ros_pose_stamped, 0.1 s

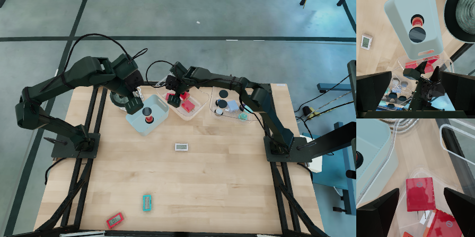R 272 59 65, 13 51 -85, 97 -25 0, 63. L 137 188 256, 17 -38 -91, 89 45 -2, 73. Camera -264 23 935, 41 0 -91, 2 -100 1
right_pose: {position: {x: 0.2719, y: 0.0590, z: 0.0652}, orientation: {x: -0.759, y: -0.589, z: -0.218, w: 0.170}}
right_gripper: {position: 0.0631}
left_pose: {position: {x: 0.1373, y: 0.1883, z: 0.2563}, orientation: {x: 0.511, y: 0.833, z: -0.118, w: 0.177}}
left_gripper: {position: 0.0729}

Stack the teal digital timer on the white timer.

right_pose: {position: {x: 0.2720, y: 0.0590, z: 0.0810}, orientation: {x: -0.759, y: -0.589, z: -0.218, w: 0.170}}
right_gripper: {position: 0.0636}
left_gripper: {position: 0.0737}
